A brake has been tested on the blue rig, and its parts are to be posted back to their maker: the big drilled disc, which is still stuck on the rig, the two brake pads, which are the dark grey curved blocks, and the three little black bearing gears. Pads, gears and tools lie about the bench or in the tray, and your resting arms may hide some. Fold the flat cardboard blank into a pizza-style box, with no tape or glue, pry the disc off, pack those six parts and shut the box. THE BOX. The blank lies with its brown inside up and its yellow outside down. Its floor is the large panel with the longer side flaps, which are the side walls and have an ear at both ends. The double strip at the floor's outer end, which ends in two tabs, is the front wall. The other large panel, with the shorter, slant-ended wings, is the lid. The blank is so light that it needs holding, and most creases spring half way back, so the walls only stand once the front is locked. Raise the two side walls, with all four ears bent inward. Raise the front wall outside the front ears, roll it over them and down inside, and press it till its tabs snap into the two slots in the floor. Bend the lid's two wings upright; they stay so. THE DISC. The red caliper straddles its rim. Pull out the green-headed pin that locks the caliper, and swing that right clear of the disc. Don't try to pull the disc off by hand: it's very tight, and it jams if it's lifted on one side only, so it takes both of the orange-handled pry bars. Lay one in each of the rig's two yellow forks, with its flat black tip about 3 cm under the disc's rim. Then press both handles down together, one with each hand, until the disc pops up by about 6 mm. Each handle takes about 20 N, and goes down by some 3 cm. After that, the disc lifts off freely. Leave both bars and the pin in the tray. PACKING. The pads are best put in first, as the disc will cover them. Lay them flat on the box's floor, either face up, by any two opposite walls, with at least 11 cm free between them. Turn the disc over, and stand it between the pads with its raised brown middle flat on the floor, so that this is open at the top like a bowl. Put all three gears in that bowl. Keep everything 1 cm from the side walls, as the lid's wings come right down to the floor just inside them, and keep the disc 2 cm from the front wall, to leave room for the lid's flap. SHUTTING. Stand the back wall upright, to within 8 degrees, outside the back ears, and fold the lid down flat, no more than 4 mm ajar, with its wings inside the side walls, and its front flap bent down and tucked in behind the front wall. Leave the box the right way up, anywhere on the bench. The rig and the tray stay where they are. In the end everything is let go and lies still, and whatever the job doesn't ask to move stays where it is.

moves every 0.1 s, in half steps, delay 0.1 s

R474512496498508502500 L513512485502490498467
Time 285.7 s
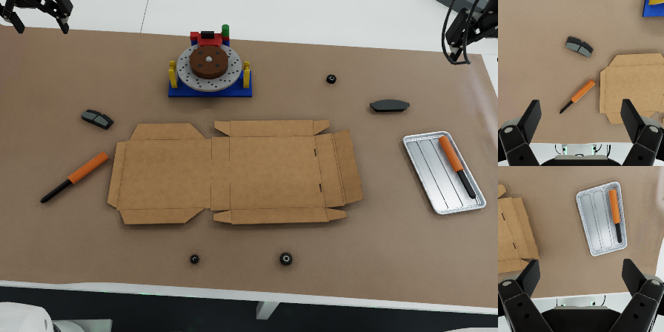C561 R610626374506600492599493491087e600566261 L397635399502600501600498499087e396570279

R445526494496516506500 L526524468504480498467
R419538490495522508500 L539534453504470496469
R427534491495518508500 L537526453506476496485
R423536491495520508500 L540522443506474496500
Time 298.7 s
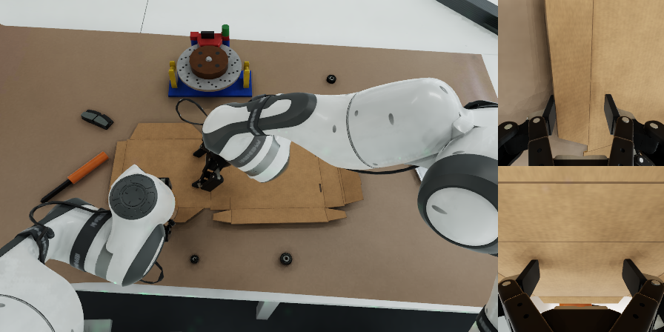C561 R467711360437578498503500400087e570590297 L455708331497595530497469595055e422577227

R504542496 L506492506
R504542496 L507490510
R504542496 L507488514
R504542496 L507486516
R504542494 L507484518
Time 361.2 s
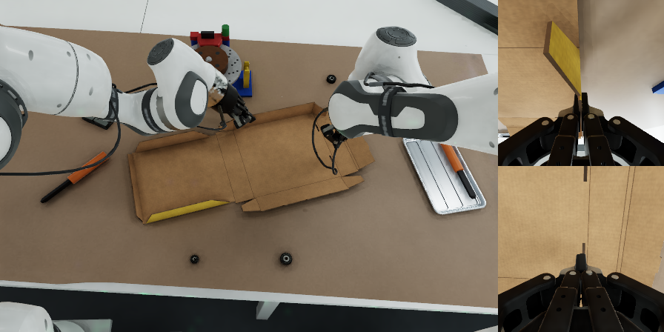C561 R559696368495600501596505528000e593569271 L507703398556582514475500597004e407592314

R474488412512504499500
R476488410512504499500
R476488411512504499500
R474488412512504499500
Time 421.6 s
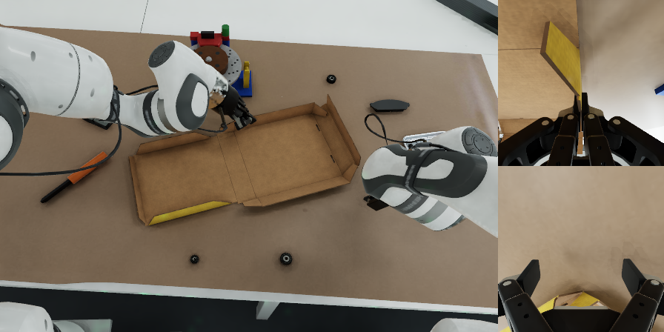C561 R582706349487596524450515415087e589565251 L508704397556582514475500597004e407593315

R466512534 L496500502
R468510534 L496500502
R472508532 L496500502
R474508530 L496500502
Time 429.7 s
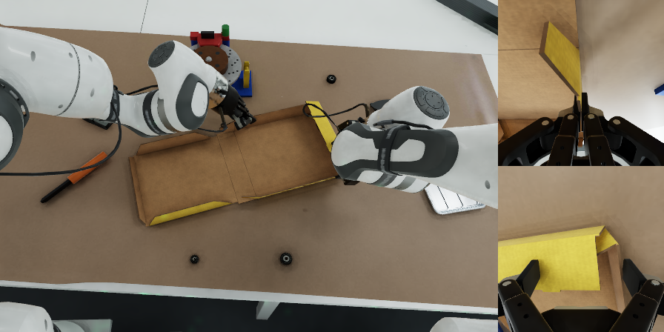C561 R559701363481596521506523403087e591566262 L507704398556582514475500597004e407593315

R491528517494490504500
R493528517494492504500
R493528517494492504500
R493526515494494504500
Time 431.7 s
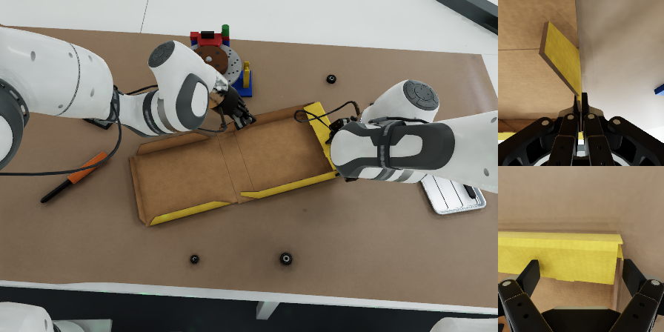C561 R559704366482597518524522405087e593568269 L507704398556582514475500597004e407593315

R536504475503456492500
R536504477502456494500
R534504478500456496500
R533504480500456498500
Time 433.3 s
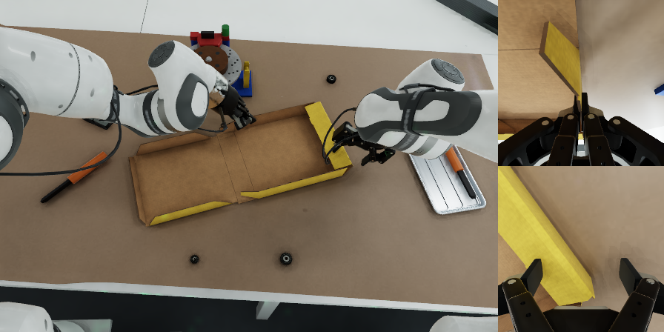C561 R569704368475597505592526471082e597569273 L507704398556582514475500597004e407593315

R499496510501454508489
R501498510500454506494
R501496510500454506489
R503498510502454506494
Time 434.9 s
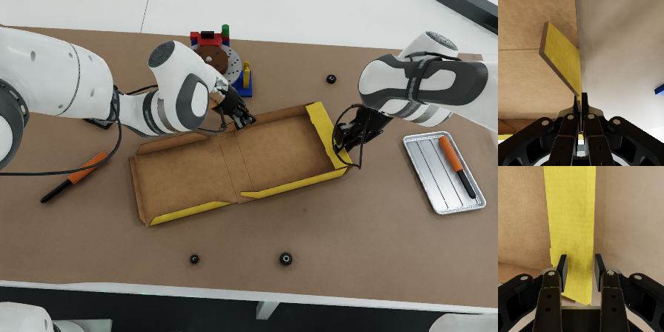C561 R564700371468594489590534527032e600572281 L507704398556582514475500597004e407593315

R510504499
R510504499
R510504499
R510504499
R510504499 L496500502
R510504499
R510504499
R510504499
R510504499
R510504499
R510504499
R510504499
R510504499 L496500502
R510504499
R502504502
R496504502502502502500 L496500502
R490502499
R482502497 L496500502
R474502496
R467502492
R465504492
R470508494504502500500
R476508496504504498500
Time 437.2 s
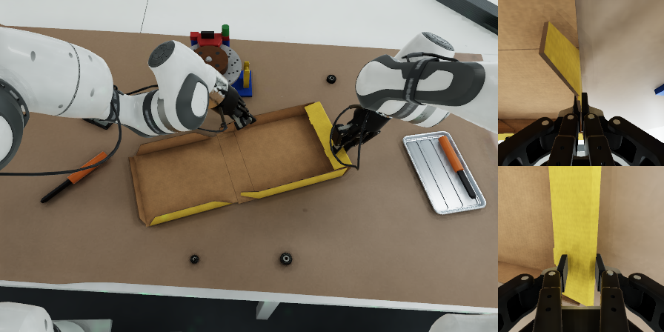C561 R562700371468594488590534528031e600572281 L507704397556582514475500597004e407593315

R478510496506504496500
R482512495507506487500
R486514497510506477500
R488514497512506471500
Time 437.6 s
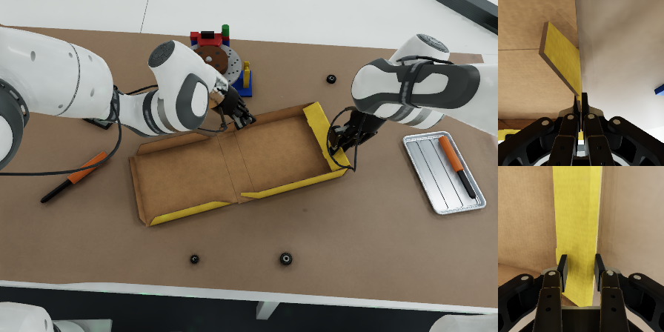C561 R561702371472595490591530530031e599572282 L507704397556582514475500597004e407593315

R490514497514506469500
R494512496514508469500
R498510496514508469500
R502506498512508475495
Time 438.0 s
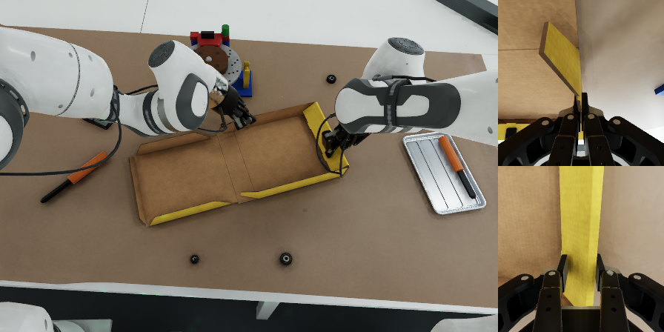C561 R560704371486599493594516531031e597573282 L507704397556582514475500597004e407593315

R504504498511508483495
R508502499509506487493
R506504498509506489500
R508504497509506489490
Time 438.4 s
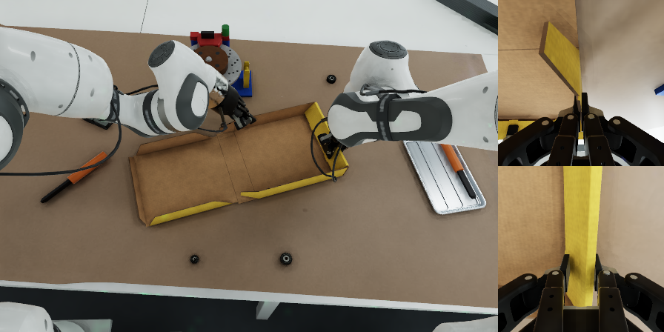C561 R561705371495600496595506532026e596573282 L507704397556582514475500597004e407593315

R508504499509508489492
R506504498507508491484
R502502496506508496491
R500500496506506498492
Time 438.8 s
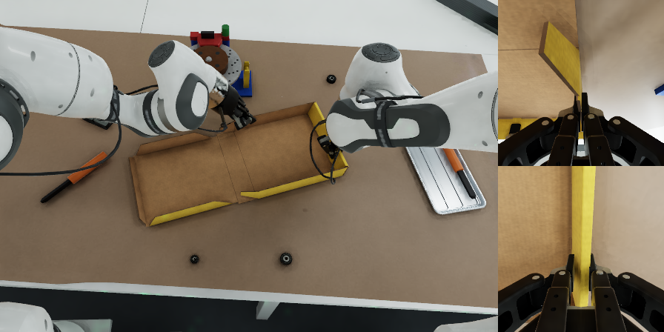C561 R562706371500600498595501531013e595573282 L507704397556582514475500597004e407593315

R496500494506506500500 L496500502
R496500494506506500500 L496500502
R496500494506506500500 L496500502
R496500494506506500500 L496500502
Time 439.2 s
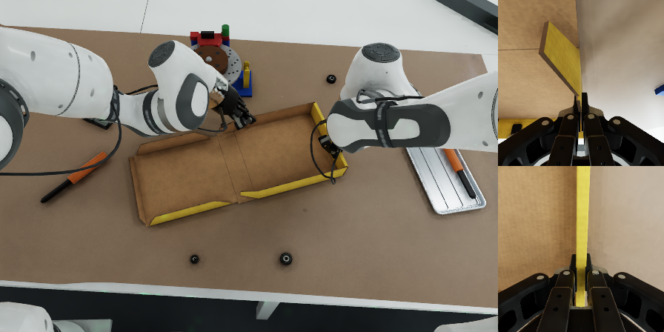C561 R563706371500600498595500531010e595573282 L507704397556582514475500597004e407593315

R496500494506506500500 L496500502
R496500494506506500500 L496500502
R496500494506506500500 L496500502
R496500494506506500490 L496500502
R496500494506506500490 L496500502
R496500494506506500490 L496500502
R496500494506506500490 L496500502
R496500494506506500490 L496500502
R496500494506506500490 L496500502
R496500494506506500490 L496500502
R496500494506506500490 L496500502
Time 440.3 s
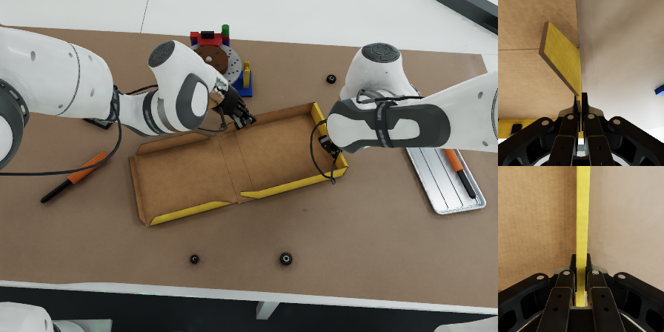C561 R563706371500600498595500531010e595573282 L507704397556582514475500597004e407593315

R496500494506506500490 L496500502
R496500494504506500490 L496500502
R496500494504506500490 L496500502
R496500494504506500490 L496500502
R496500494504506500490 L496500502
R496500494504506500490 L496500502
R496500494504506500490 L496500502
R496500494504506500490 L496500502
R496500494504506500490 L496500502
R496500494504506500490 L496500502500500500526
R496500494504506500490 L496500502500500500526
R496500494504504500490 L496500502500500500526
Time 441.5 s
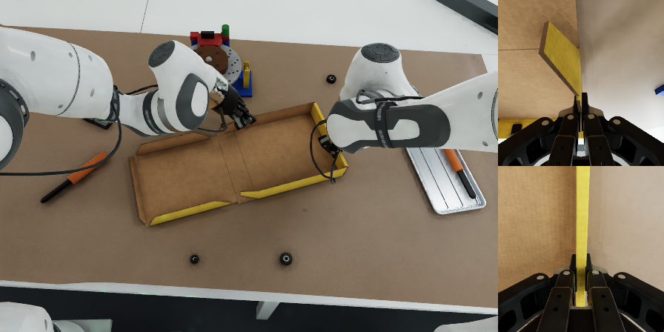C561 R563706371501600498595500531010e595573282 L507705397556582513475501597010e407593315

R496500494504504500490 L501494510504498500513
R496500494504504500490 L503488512
R496500494504504500490 L505488512
R496500494504504500490 L505488512
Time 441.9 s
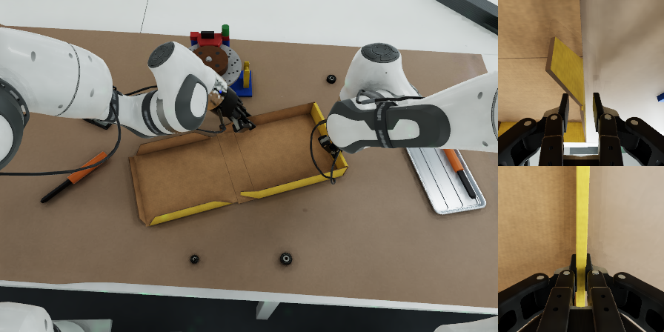C561 R563706371501600498595500531010e595573282 L506706397555582513475502597029e407593315

R496500494504504500490 L505488510
R496500494504504500490 L505490508
R496500494504504500490 L502494504
R496500494504504500490
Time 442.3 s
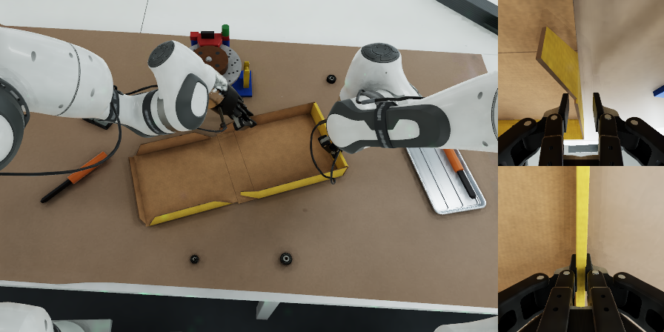C561 R563706371501600498595500531010e595573282 L507705398555582514475500597029e407593315

R496500494504504500490
R496500494504504502490
R496500494504504502490
R496500494504504502490 L498476498497498516500
R496500494504504502490 L496454498496496530500
R496500494504504502490 L490434497495494542470
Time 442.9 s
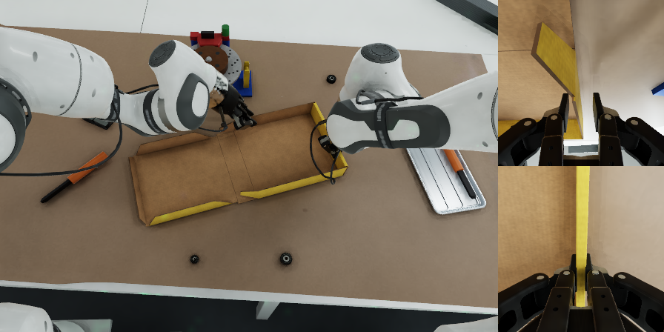C561 R563706371501600499595500531010e595573282 L507704398553583515475499597029e409592313

R496500494504504502490 L485416493495492546470
R496500494504504500490 L451432489495492544471
R496500494504504500490 L419460490493492541488
R495500492 L417490494494492528500
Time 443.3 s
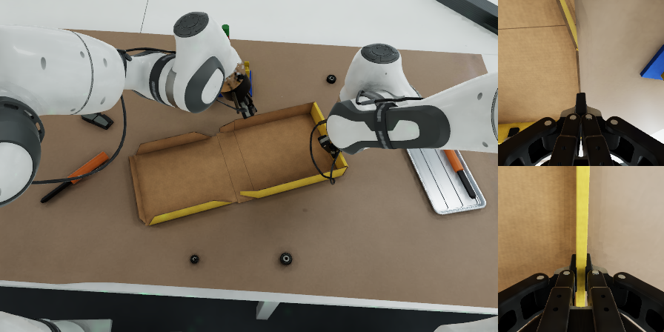C561 R563706372501600499595500531010e595573282 L506694398535593515474494596000e416586305

R495500492 L407508495494492527500
R495500492 L403516489494494528500
R495500492 L415516482494494527500
R495500492 L422518477494494525500
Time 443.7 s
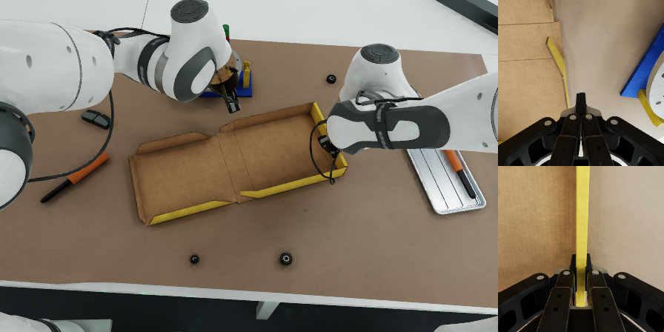C561 R563706372501600499595500531010e595573282 L493693400521597514473492596000e416584302

R495500492 L428522475494494523500
R495500492 L444542476495496518500
R495500492 L460560479497496514500
R495500492 L475566480497496508500
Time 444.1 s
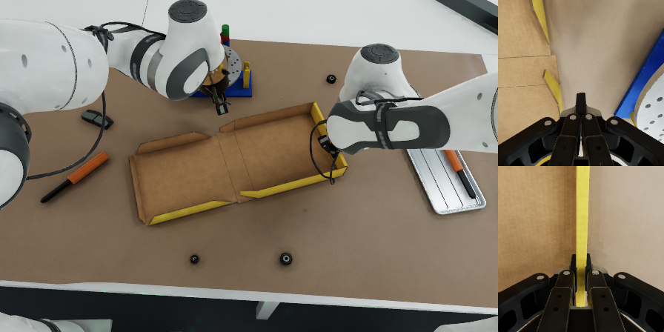C561 R563706372501600499595499531010e595573282 L486696399514598513473491596000e415583301

R495500492 L487570485498496506500
R495500492 L493556492
R495500492 L496542496
R495500492 L501528486
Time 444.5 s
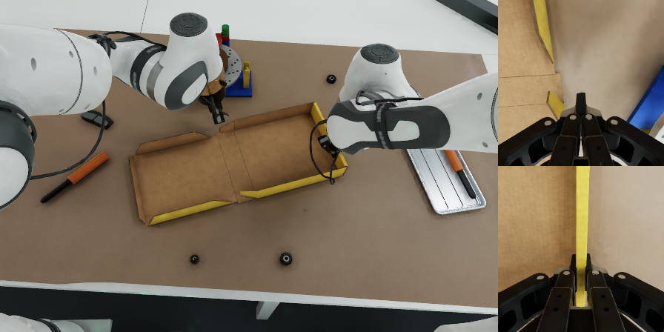C561 R563706372501600499595499530010e595573282 L484702397512599512472491596000e416584302

R495500492 L504520476
R495500492 L507514463
R495500492 L509510457
R495500492 L509506455
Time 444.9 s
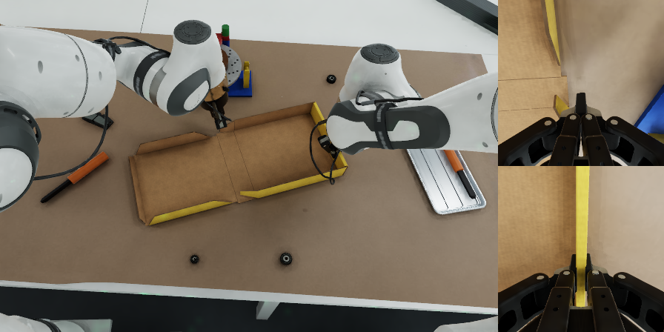C561 R563706372501600499595499530010e595573282 L486705395511599512472491596000e417585302

R495500492 L507500455
R495500492 L507494455
R495500492 L509492457
R495500492 L513490461
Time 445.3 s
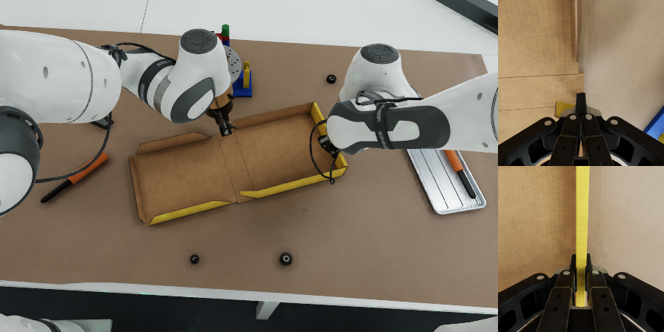C561 R563706372501600499595499530010e595573282 L488706390511599512472491596000e418584301

R495500492 L520492465e512488475
R495500492 L522492470e517492479
R495500492 L522494476
R495500492 L525492482
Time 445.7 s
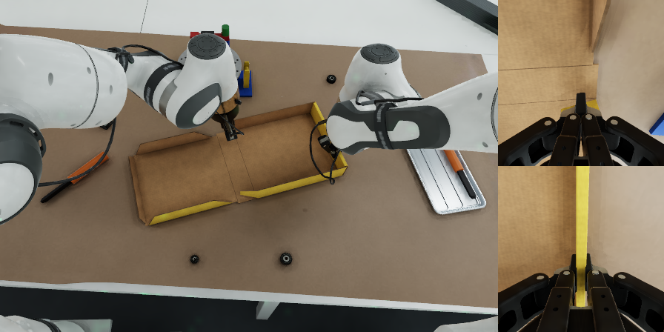C561 R563706372501600499595499530010e595573282 L492705387510599513473490596000e419583299

R495500492 L525492490
R495500492 L516492495
R495500492 L508494497
R495500492 L487464489
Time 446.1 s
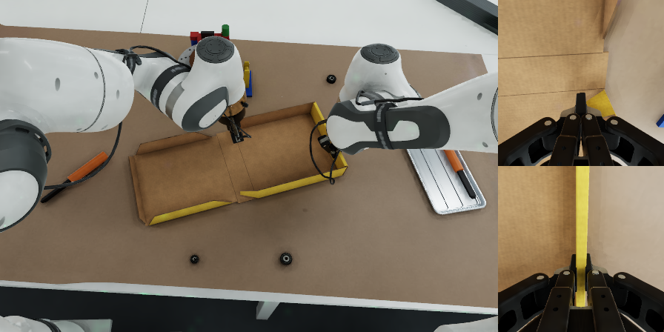C561 R563706372501600499595499530010e595573282 L496705385511599514473490596000e421583298

R495500492 L469430480
R495500492 L465416458494498498500
R495500492 L463414432490498499500
R495500492 L475442404486500499500
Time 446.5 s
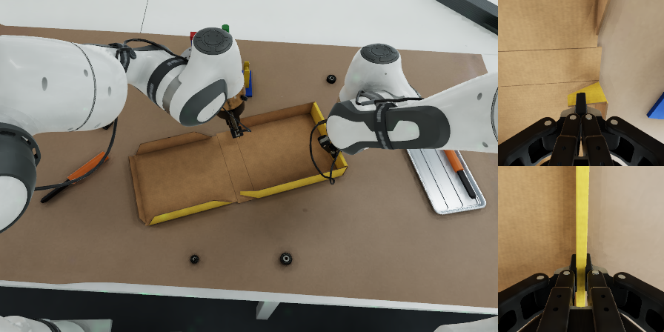C561 R563706372501600499595499530010e595573282 L494696385511598514471490595000e419580294

R495500492 L490470384484502497500
R495500492 L500492388484502497500
R495500492 L504504387484502497500
R495500492 L506506387484502497500
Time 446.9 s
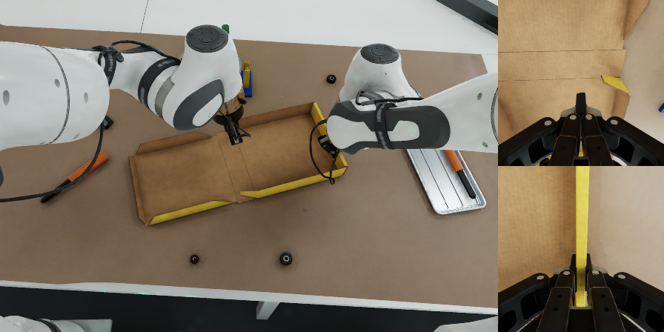C561 R563706372501600499595499530010e595573282 L495692373513599510471494595000e416576287

R495500492 L506502393484502497500
R495500492 L508498391484500497500
R495500492 L508496387484500497500
R495500492 L506494393486500499500
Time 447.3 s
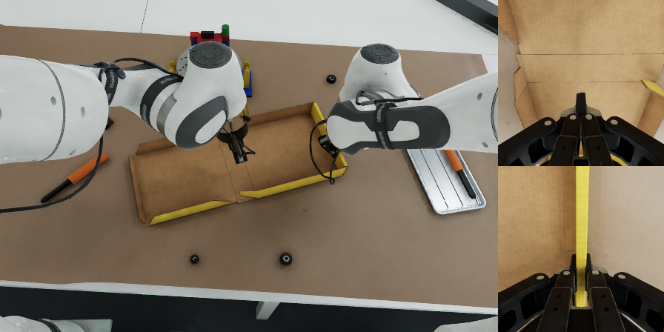C561 R563706372501600499595499530010e595573282 L498693361514599504471501596000e415574283

R495500492 L506496389484500499500
R495500492 L506494387484500497500
R495500492 L505496395484498497500
R495500492 L505500397486498499500
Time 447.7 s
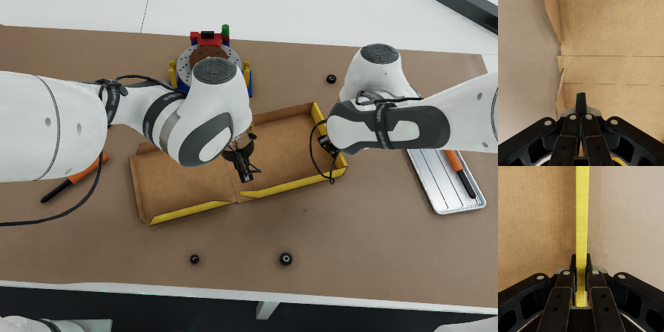C561 R563706372501600499595499530010e595573282 L502694346516599497472508596000e415572278

R495500492 L503506404486498499500
R495500492 L498504422488498499500
R495500492 L494518444492498501500
R495500492 L489526465494498500500
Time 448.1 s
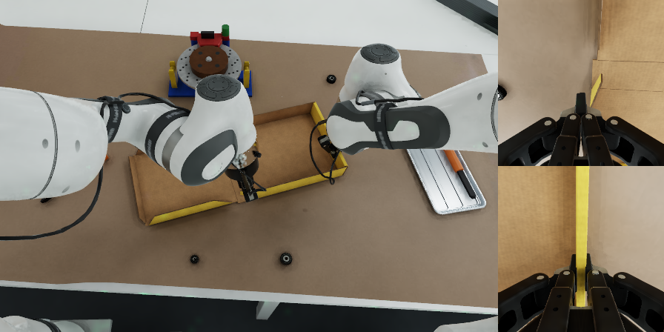C561 R563706372501600499595499530010e595573282 L504695336517598493473512596000e414571275

R495500492 L490532475
R495500492 L495532480
R495500492 L501532484
R495500492 L505532486
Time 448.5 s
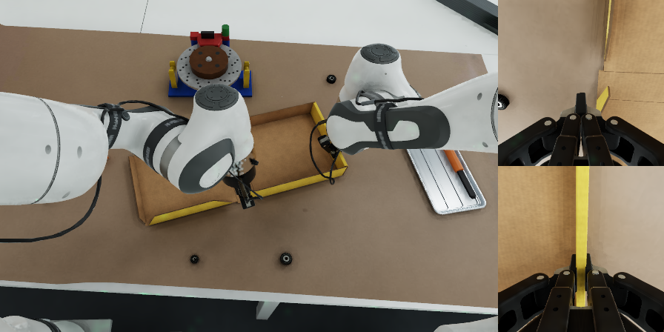C561 R563706372501600499595499530010e595573282 L502699334516598492473512595000e414571275

R495500492 L507532487
R495500492 L507532487
R495500492 L507532487
R495500492 L507530487
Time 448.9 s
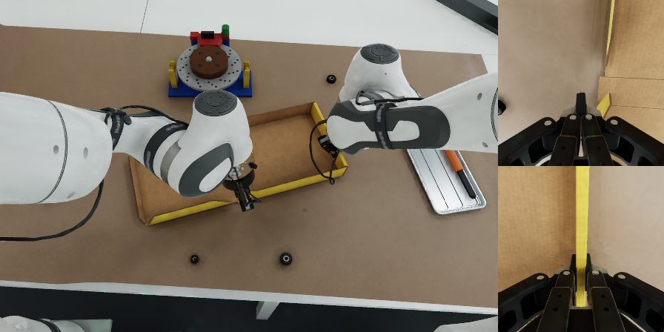C561 R563706372501600499595499530010e595573282 L502702334516598492472512595000e415572276

R495500492 L507524489
R495500492 L505518490
R495500492 L505512490
R495500492 L505510490
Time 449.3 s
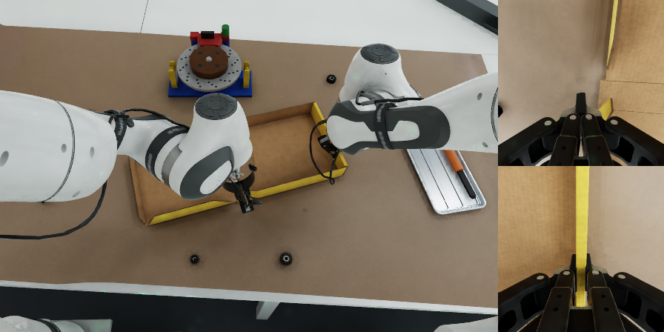C561 R563706372501600499595499530010e595573282 L502704334516598492472512595000e416573278

R495500492 L505510490
R495500492 L505510490
R495500492 L505510492
R495500492 L504508494
R495500492 L502504496
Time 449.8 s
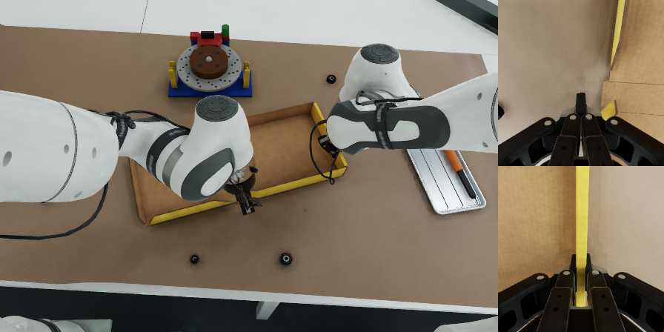C561 R563706372501600499595499530010e595573282 L503705333517598491472513595000e416573278

R495500492
R495500492
R495500492
R495500492 L498498502
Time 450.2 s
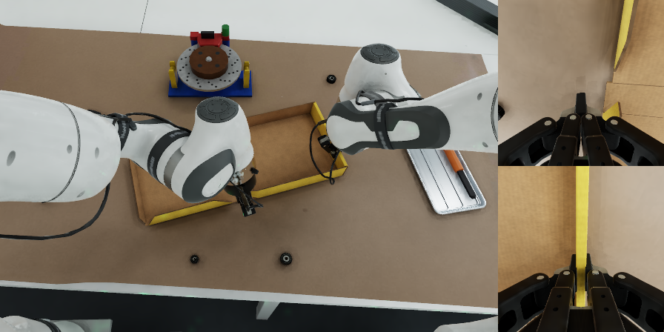C561 R563706372501600499595499530010e595573282 L503705332517598491472514595000e417573279

R495500492
R495500492
R495500492
R495500492
R495500492
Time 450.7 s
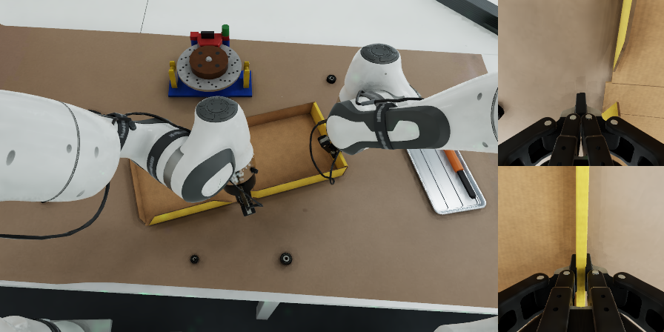C561 R563706372501600499595499530010e595573282 L503705332517598491471514595000e417573279

R495500492 L495498512
R495500492 L492498525
R495500492 L489498537
R495500492 L489498543
R495500492 L493498547
R495500492 L497498544
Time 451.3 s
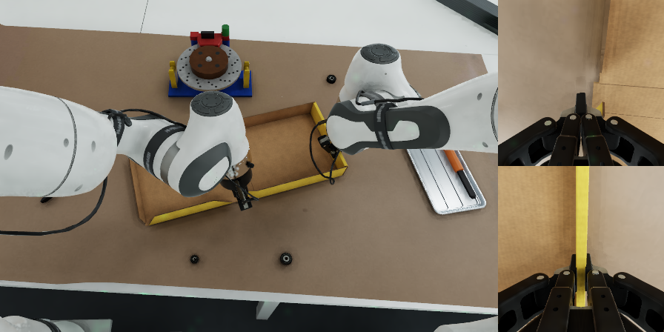C561 R563706372501600499595499530010e595573282 L501705336518598492471513595000e416573279

R495500492 L503502544
R495500492 L507502542
R495500492 L511504541
R495500492 L515504541496504504500
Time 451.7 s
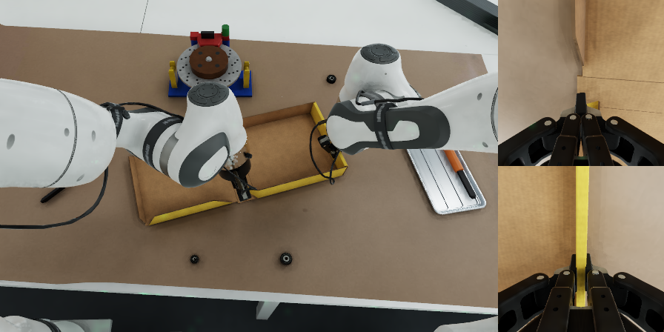C561 R563706372501600499595499530010e595573282 L501704341519598492470513595000e416574281

R495500492 L519504539496504504500
R495500492 L521504537498504504500
R495500492 L520504533498504506500
R495500492 L522504531498504506500
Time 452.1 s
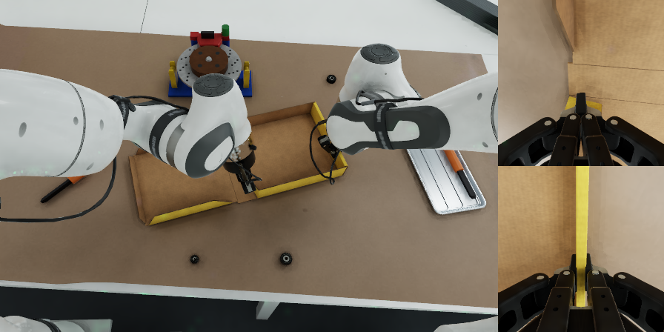C561 R563706372501600499595499530010e595573282 L504703345520598492470514594000e418575284

R495500492 L514504525498504506500
R495500492 L507506520499504508500
R495500492 L489480513501504508500
R495500492 L471452510501502508500
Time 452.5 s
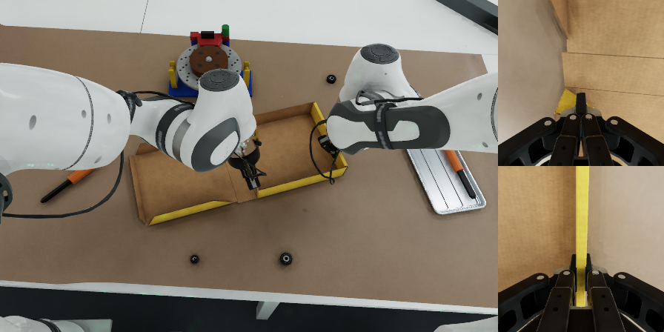C561 R563706372501600499595499530010e595573282 L507703347520597491471515595000e418576286

R495500492 L463436509501502508500
R495500492 L438424508500502506500
R495500492 L418422510500502506500
R495500492 L412430506
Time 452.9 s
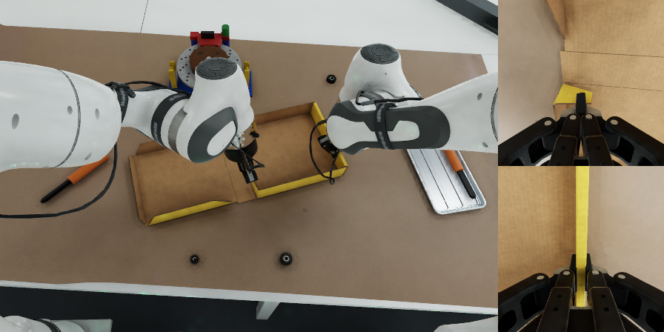C561 R563706372501600499595499530010e595573282 L504697349519598491471515595000e417575284

R495500492 L400446503
R495500492 L394460502
R495500492 L390468500
R495500492 L410474496
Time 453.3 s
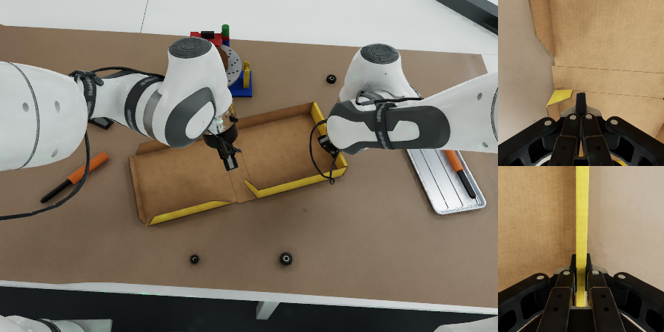C561 R563706372501600499595499530010e595573282 L492690353518598491471514595000e411571278

R495500492502504502520 L412472496
R495500492502504502520 L410470496
R495500492502504502520 L400468499
R496498494502504502510 L416472496
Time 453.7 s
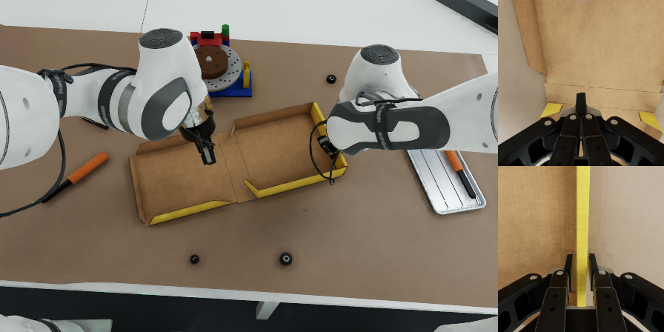C561 R562707371501600499595500530030e595573282 L478688356518598491471514595000e407570273

R496474498 L412470498
R498452502 L410470496
R498434502 L402468499498504500500
R498436500 L417472496
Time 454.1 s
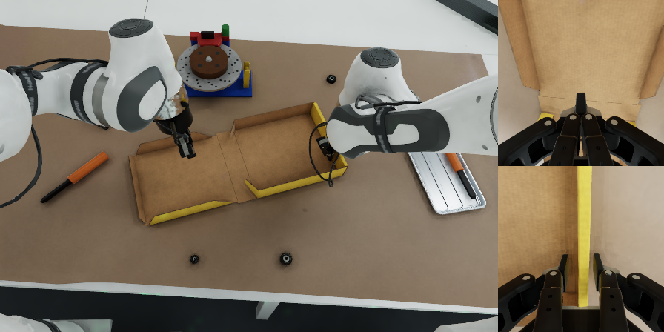C561 R562706371500600500596500529029e595572281 L468686358517598492471513595000e405569270

R502428496500498500500 L418474502500506502540
R502426494 L416476506500510502540
R502422494496494500500 L409476512500512504540
R499432492496494500500 L420480508500510504540
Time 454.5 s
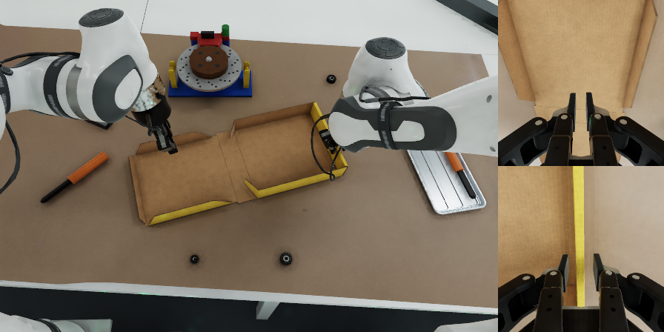C561 R563699372501600503596498528029e594570276 L456684362518598492474513596026e402568267

R508442501496484502540 L417482516500516506540
R519454511494478502540 L413486524503522508536
R527460518494472502540 L406486533503526510523
R529466516494476502530 L422486530503522510511
